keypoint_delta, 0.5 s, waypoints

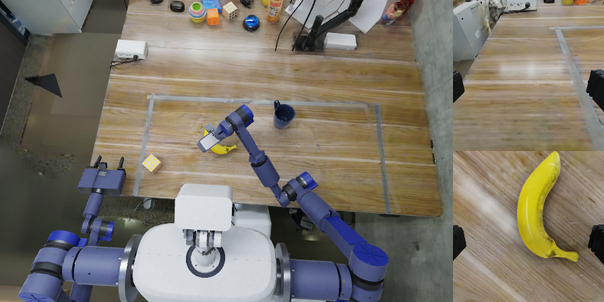R -57 1118 403, -19 96 23, 79 1 62, 82. L -463 1144 324, 5 37 93, 100 1 -6, 82. Camera 1247, 0 95 30, 100 0 0

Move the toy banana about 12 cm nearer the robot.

R490572514501502501500500502 L500500500500500500500500500
